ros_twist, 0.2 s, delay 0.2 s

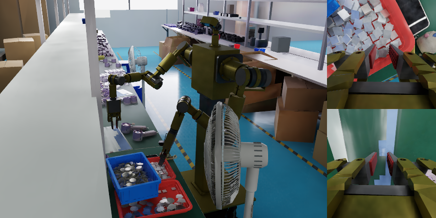R 587 -312 34, 1 -1 -100, -100 -3 -1, 23. L 443 271 40, 26 -18 -95, -59 -81 -1, 29. Camera 949 1676 891, -32 -88 -34, -94 34 0

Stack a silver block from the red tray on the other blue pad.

right_twist: {linear: {x: 0.000, y: 0.000, z: 0.000}, angular: {x: 0.00, y: 0.00, z: 0.00}}
right_gripper: {position: 0.025}
left_twist: {linear: {x: 0.001, y: -0.003, z: -0.004}, angular: {x: 0.00, y: 0.00, z: 0.00}}
left_gripper: {position: 0.030}
